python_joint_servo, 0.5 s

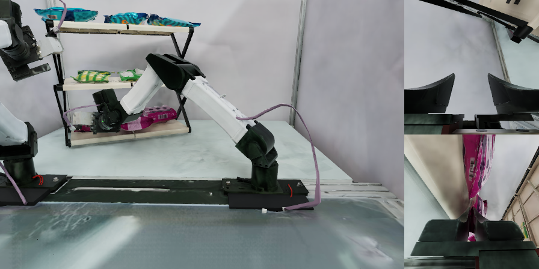R joints 62 145 102 22 27 -72, 395 218 68, 79 53 -31, 34 5 94, 8. L joints 20 35 46 -28 -1 70, 231 433 305, 89 37 -27, -10 -41 -91, 84. Camera -605 -178 324, 96 4 -28, 4 -100 0
right.servo_j([1.088, 2.522, 1.772, 0.377, 0.475, -1.257])
right.gripper.move(0.008)
left.servo_j([0.347, 0.603, 0.806, -0.489, -0.025, 1.214])
left.gripper.move(0.084)

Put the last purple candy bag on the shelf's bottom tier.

right.servo_j([1.077, 2.544, 1.803, 0.376, 0.400, -1.236])
right.gripper.move(0.021)
